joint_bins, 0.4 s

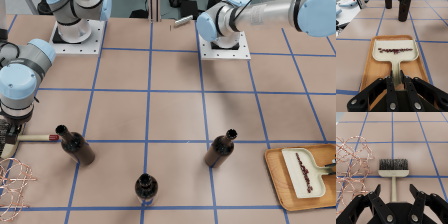R joints 82 -71 113 -139 -118 80, 548 -442 98, 1 -48 -88, -100 0 -1, 87. L joints -46 -143 -59 -94 62 137, 673 667 43, 4 -59 -80, -100 -6 0, 26. Camera 872 47 801, -49 4 -87, 1 100 4

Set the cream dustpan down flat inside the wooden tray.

128 128 128 128 128 128 254 129 127 131 127 128 127 0
